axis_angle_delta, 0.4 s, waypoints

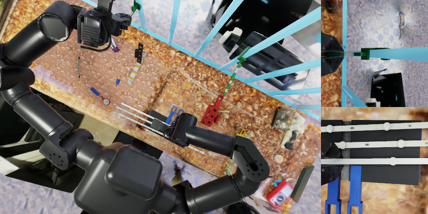R 210 -106 28, 0 0 -100, 99 10 0, 11. L 536 343 319, 62 6 -78, 8 -100 -1, 8. Camera 295 32 996, -1 -1 -100, 52 -86 0

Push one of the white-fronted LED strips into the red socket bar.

right position: 0.0 0.0 0.0; rotation: -0.93 -0.20 0.30 0.1; gripper: 0.0
left position: -0.3 -0.2 -0.7; rotation: -0.10 -0.99 -0.07 3.5; gripper: 0.0
